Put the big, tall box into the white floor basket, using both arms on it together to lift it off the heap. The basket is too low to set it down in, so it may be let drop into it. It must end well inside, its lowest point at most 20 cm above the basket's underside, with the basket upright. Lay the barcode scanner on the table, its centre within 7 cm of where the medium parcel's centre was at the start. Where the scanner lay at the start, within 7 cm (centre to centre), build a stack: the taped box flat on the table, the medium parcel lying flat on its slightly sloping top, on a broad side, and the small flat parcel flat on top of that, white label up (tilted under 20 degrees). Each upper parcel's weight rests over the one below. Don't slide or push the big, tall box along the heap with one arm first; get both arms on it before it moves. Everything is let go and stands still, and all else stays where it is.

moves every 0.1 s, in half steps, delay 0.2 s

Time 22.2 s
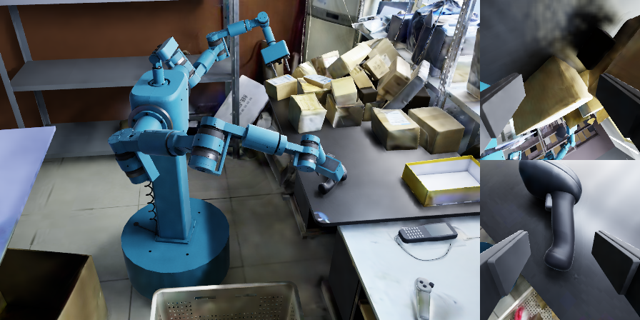C534 R585726562535580548577505436058e484651516 L564726800536570438589454499068e467694840

L491506493494480499500
L496502500
hold
hold
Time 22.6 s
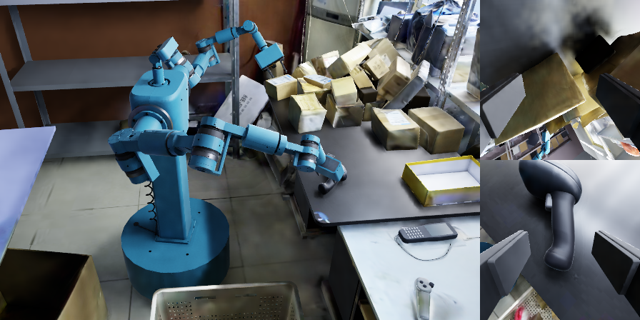C534 R585726562535580548577505436058e484651516 L561728798550566443586453521068e453703844

R504518502 L506516495494510501500
R510536503500500502500 L511532491488520501500
R511542509 L513536487488518503500
R511540513 L514534480490516503500
R512536515 L512522477494510503500
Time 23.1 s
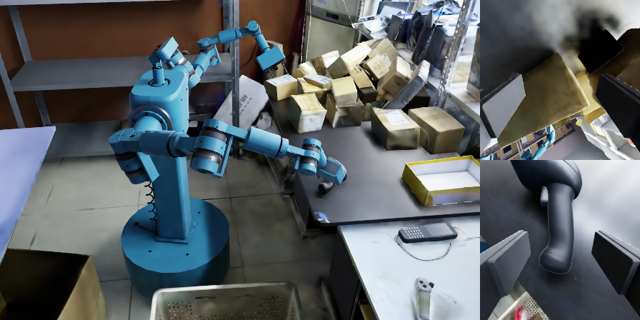C534 R586731562534581548577505436058e486653516 L563731796544562435587453515068e456702843

R512532517 L507512473
R512528517 L505508471
R512526517 L505508471
R505516510500500500460 L497504474
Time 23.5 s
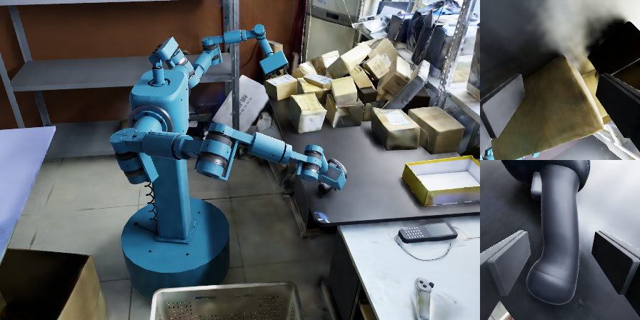C534 R589738565534581548577505436058e489657518 L565736791539560430589455512068e461700842

R500504502500500500460 L487502477500504500500
R500500500500500500460 L482498480
R500500500500500500465 L482498480500504500500
R500500500500500500465 L481498476500506500500
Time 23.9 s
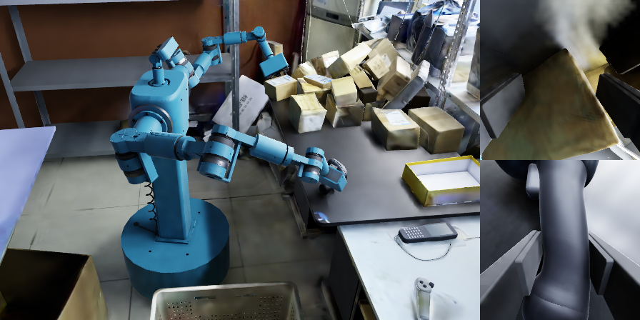C534 R590741567534581548577506436035e491659519 L564737786538560430589456510068e461700842

R500500500500500500466 L481496472500506500500
L485496471500506500500
L487496473500506500500
L492498485
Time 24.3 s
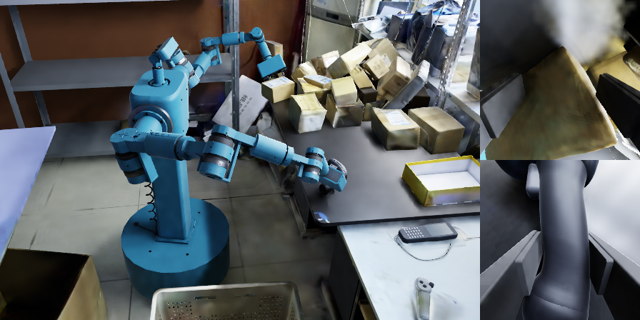C534 R590741567534581548577506436035e491659519 L560736780535560428590456507068e460701843

hold
hold
hold
R498482500 L500500484500504500500
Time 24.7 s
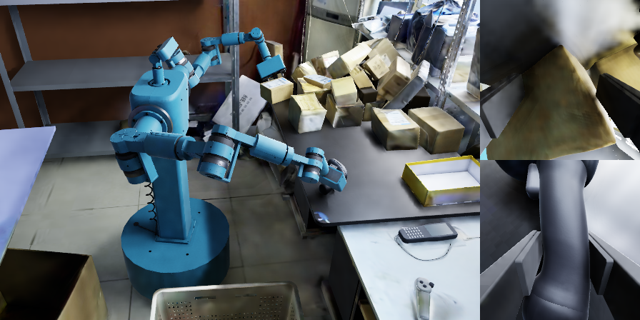C534 R590741567534581548577506436035e491659519 L558736778534560428590456505068e460700842

R496462500 L503500470500508500500
R494448505 L506500461500512500500
R493440511498496498490 L507500457500514500500
R486444538494488497490 L509500457500514500500
R481450561489484495490 L511502456500514500500
